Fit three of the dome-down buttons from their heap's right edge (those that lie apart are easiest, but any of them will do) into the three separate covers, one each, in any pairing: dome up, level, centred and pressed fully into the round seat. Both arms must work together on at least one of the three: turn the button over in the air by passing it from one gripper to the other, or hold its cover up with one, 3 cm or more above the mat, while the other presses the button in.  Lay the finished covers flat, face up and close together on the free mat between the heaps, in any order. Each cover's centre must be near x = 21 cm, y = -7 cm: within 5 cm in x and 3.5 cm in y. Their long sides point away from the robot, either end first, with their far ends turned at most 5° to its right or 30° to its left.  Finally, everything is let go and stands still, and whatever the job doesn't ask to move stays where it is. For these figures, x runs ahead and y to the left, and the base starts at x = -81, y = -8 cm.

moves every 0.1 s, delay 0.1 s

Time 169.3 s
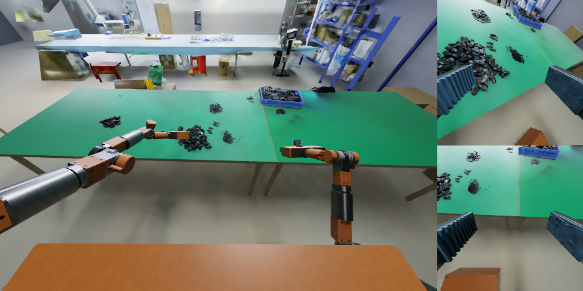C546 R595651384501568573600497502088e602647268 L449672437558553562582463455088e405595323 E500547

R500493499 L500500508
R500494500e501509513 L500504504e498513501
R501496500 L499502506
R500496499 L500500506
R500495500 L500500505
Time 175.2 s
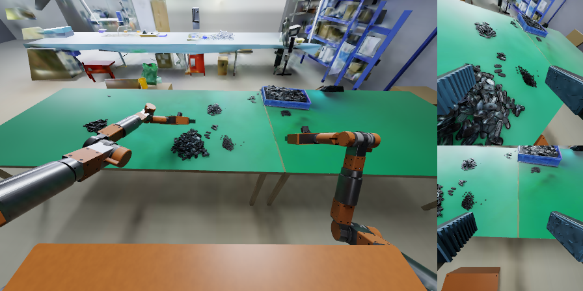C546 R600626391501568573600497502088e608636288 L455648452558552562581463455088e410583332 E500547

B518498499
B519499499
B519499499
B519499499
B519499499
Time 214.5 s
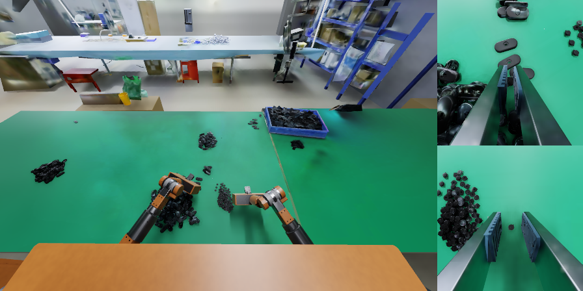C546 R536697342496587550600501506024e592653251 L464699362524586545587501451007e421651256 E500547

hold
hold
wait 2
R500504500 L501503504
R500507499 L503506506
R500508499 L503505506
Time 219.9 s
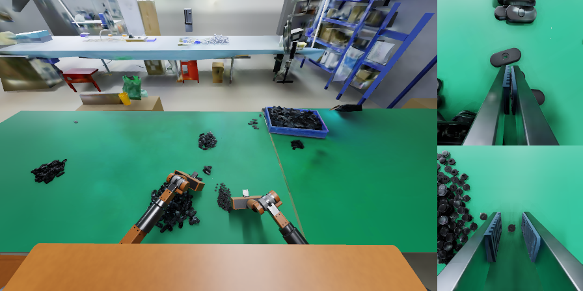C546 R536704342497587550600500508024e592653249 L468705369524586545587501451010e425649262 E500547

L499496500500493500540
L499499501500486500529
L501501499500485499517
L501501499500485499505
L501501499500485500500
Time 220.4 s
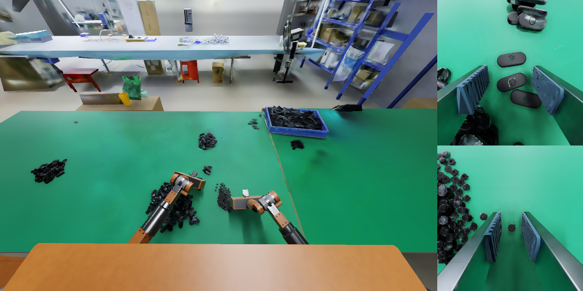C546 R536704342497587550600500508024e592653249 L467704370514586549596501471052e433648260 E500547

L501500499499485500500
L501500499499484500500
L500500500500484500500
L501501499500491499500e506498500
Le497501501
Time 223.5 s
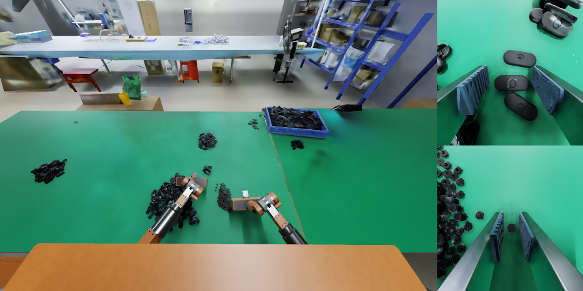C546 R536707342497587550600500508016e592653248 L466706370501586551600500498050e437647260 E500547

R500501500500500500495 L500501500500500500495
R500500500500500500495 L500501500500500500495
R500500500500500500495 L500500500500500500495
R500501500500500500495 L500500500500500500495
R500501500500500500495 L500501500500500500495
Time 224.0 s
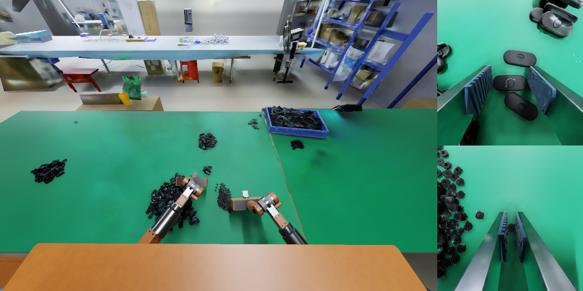C546 R536707342497587550600500508008e592653248 L466706370501586551600500498043e437647260 E500547

R500501500500500500495 L500501500500500500495
R500500500500500500495 L500500500500500500495
R500500500500500500495 L500500500500500500495
R500501500500500500507 L500501500500500500507
hold
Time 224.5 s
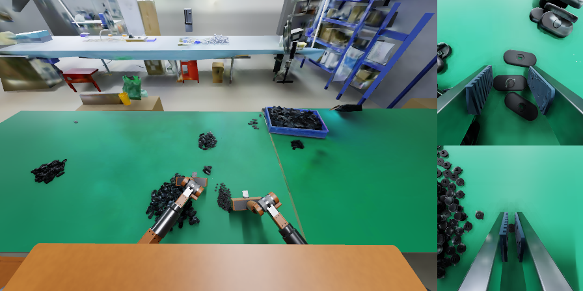C546 R536707342497587550600500508008e592653248 L466706370501586551600500498043e437647260 E500547

hold
hold
R500497500 L504496497500503500500
R500494500 L507492494500506500500
R499493500 L509493493500509500500
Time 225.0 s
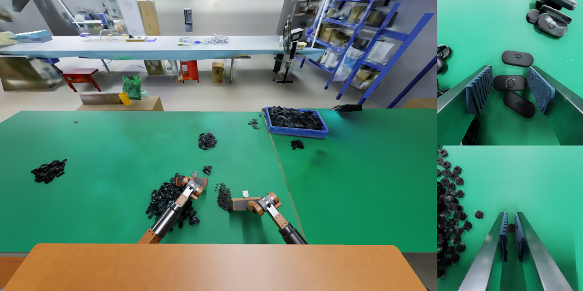C546 R536707341497587549600499507008e592653249 L468704369503586551600500493043e436648259 E500547

R499493501 L510495492500511500500
R500494501 L510495492500511500500
R500496500500500501500 L507497494500508500500
R499496500499501504500 L507497494500508500500
R499495501497502507500 L509497492500511500500
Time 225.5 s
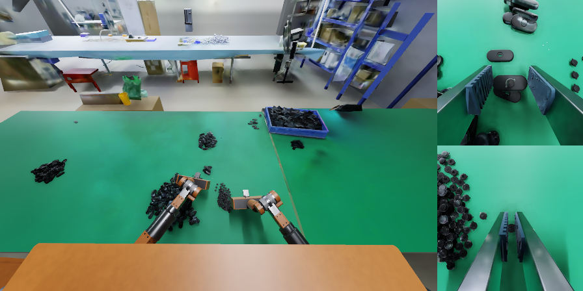C546 R535703342495587549600502506008e593653249 L473701366512586549597500476043e432649258 E500547

R500495501497503507500 L510497491500512500500
R501496501499502505500 L507499494500508500500
R499496500498501505500 L507500494501508500500
R498496500497502507500 L510500492500510500500
R498495502498503508500 L510500491500511501500
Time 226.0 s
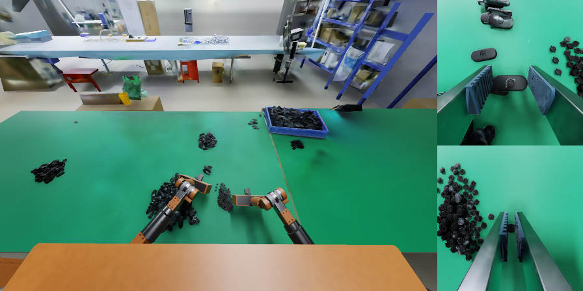C546 R535701342486588545599515502008e594653249 L478701361521586546591500458043e428650258 E500547

R499497501498502505500 L507499494500508501500
R499497500498502505500 L507500493500508500500
R497496501498502507500 L510501492500511500500
R497496502497502507500 L510502491500512500500
R499498501498502505500 L507501494500508500500
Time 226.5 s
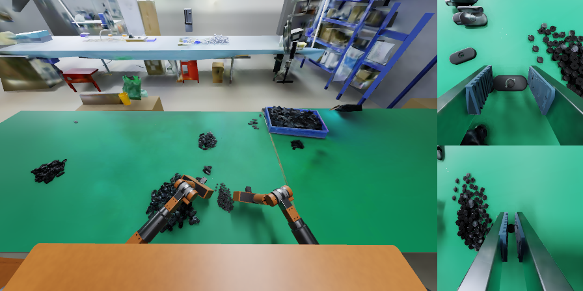C546 R533698342477588542596527498008e595653249 L483701357529587541581500442042e423650259 E500547

R498498501498502505500 L507502494500508500500
R497498501498502506500 L509503493500509500500
R497497501498502506500 L508503492500509500500
R497497501498502506500 L507502493501509500500
R498498501498502506500 L506503494501509500500
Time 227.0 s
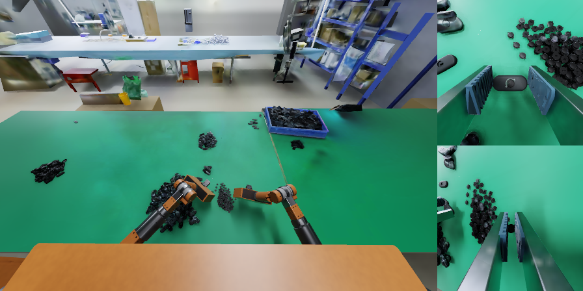C546 R531696343469586540593536494008e595653249 L487702353535586536571500430042e419650262 E500547

R498500501498502506500 L506503495500509500500
R498500501498502505500 L505503496500509501500
R499499500498502505500 L505503496500508501500
R499499500498501504500 L503502497500506500500
R499501500498501504500 L503502498500507500500
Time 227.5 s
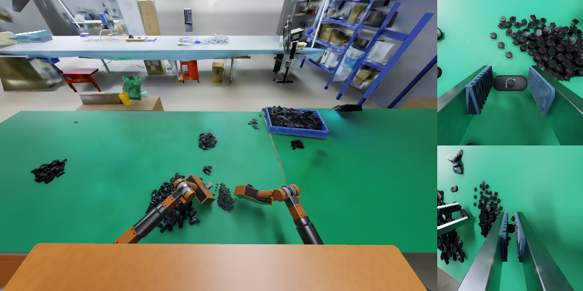C546 R530695343462584538589545489008e595653248 L491703351540586530560500420042e416650265 E500547

R499500501498502505500 L503503497500509500500
R500500501498502506500 L503502497500509500500
R499500500498502505500 L502502498500507500500
R500501500499501503500 L502502499500505500500
R499501500499501505500 L502502498500507500500
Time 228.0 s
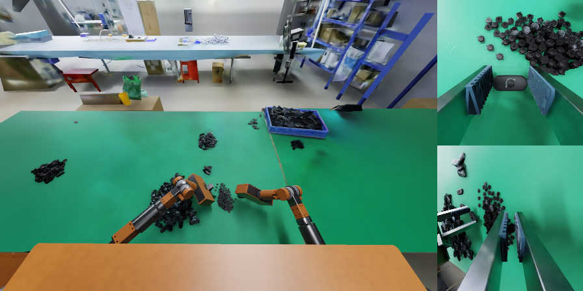C546 R530695343456582537584552485008e596653247 L492704349544586524548500412042e412648269 E500547

R499501500497502506500 L502502498500510500500
R500501500497502506500 L501502499501511500500
R500500501498502506500 L501502499501509500500
R500501500498503507500 L501503499500505501500
R500501500497503508500 L501503499
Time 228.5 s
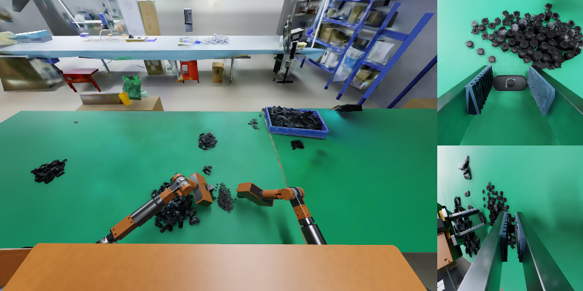C546 R529695343447577535576561479008e596653246 L493705348547586517534500406042e410647273 E500547

R500502499497502508500 L502502499500502500500
R500501501497502508500 L502503498
R500502500496503508500 L501504499
R500501500497503508500 L501504499
R500501500499501504500 L500502499500500500514
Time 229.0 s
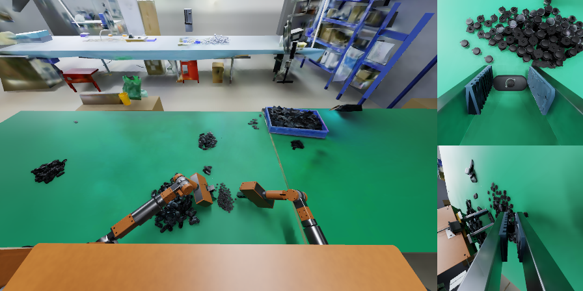C546 R529695343437570533565571472008e596653244 L494706348547587516532500405042e409646274 E500547

L500501500500500500510
hold
hold
hold
hold
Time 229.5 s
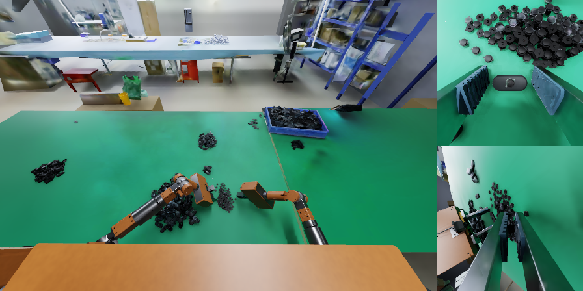C546 R529695343437570533564571472008e596653243 L494706348547587516532500405053e409646274 E500547

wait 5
R495497501498502505500 L500494500
R490493503496504511500 L500487500
R486490504495504513500 L499482501498498492495
R484489504495504512500 L499479502496496485495
R484488504495504512500 L496480503496496484492
R484488504495504513500 L496480503496496483492
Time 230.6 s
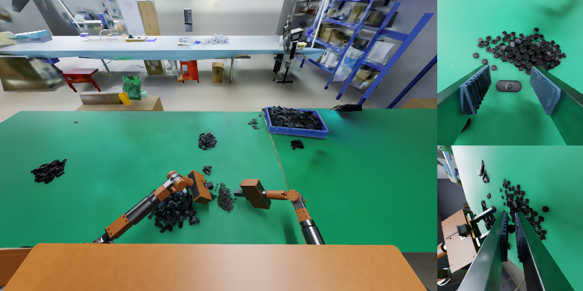C546 R522690345426558533546580462008e592653244 L494696348561578515535490407046e405647273 E500547

R484488504496504513500 L495480503495495483492
R484488504496504513500 L496481503495495483492
R483489504495504512500 L496481503496496483492
R483489504495504512500 L496481503495496483492
R483488504495504513500 L496481503495496484492
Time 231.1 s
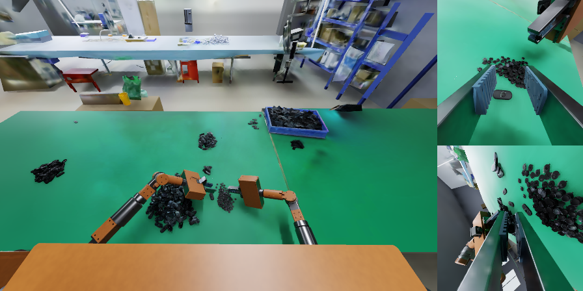C546 R513683347416542535523585453008e584653244 L493685349582555515535471411032e398648268 E500547

R484488504495504513500 L497481503495496483492
R484488504495504513500 L497481502495495483492
R483488504496504513500 L496481503495495483494
R482488504496504512500 L497481503496496483500
R482489504495504512500 L497482503496496483500
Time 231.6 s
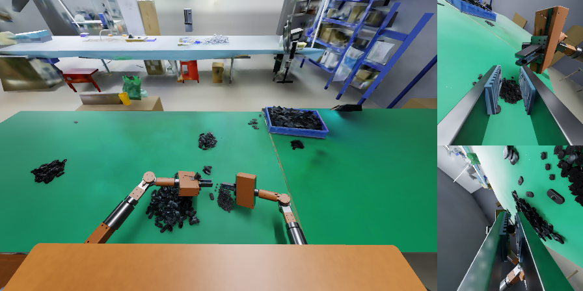C546 R505677350411525538499583445008e576652243 L491674351594528518530454417021e398649263 E500547

R483488504495504513500 L498482502495495483500
R483487503495504513500 L498482502495495483500
R484489503495504513500 L499485502495496484500
R486491503496504513500 L500487502495497485500
R491495501496503511500 L502494501498498492500
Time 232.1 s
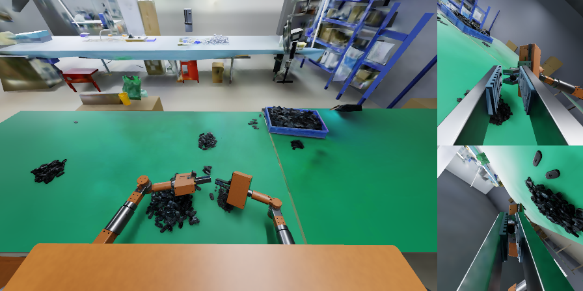C546 R497671352410507544476575439008e567650242 L490665352597500524519439423020e403651259 E500547

R494498500496503510500 L503500501
R497499500497503508500 L503502499
R498500500498501504500
hold
hold
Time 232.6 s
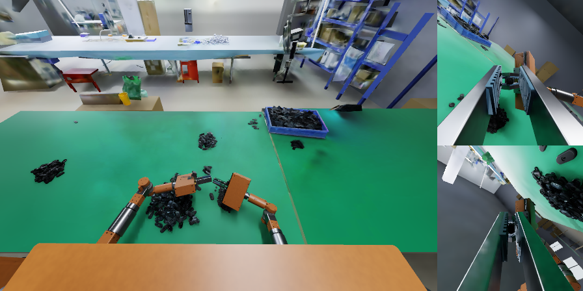C546 R495670352412499547466569436008e562649242 L491665352597498524518438423020e405651258 E500547

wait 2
L501501500500500500495
L502501500500500500495
L503502500
L504503499
L504502499
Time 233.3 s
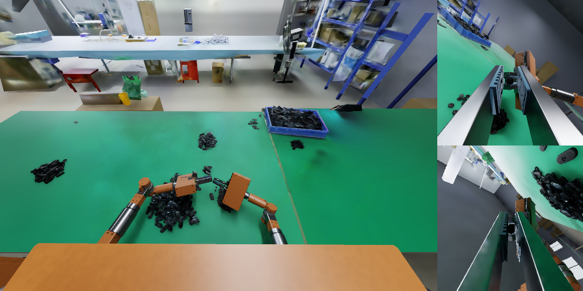C546 R495670352412499547466569436008e562649242 L492666352597498525518439423016e406651258 E500547

L503501500
L503502500
L504502499
L504502499
L503502500
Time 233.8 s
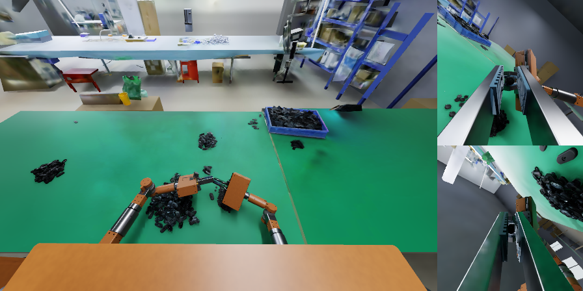C546 R495670352412499547466569436008e562649242 L494666351597498524518439423016e407651258 E500547

L502501500
hold
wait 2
L500501500500500500495
L500501500500500500495
L500501500500500500494
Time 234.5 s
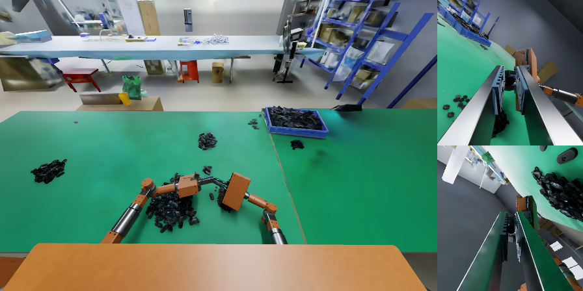C546 R495670352412499547466569436008e562649242 L495667351597498524518438423012e407651258 E500547

L500500500500500500495
L500500500500500500495
L500501500500500500495
L500501500500500500495
L500500500500500500495
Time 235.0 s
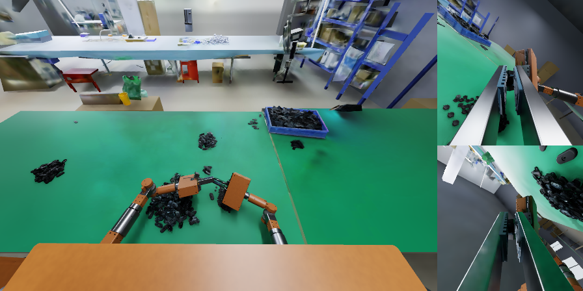C546 R495670352412499547466569436008e562649242 L495667351597498524518439423007e407651258 E500547

L500500500500500500506
hold
hold
hold
R500501500500500500514
R500501500500500500509
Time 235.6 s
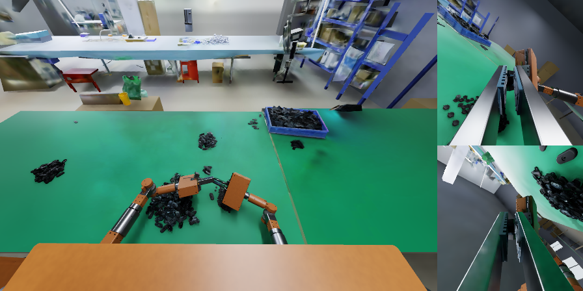C546 R495670352412499547466569436013e562649242 L495667351597498524518439423008e407651258 E500547

hold
hold
hold
hold
hold
R505503499500500496507 L494501500499499504500
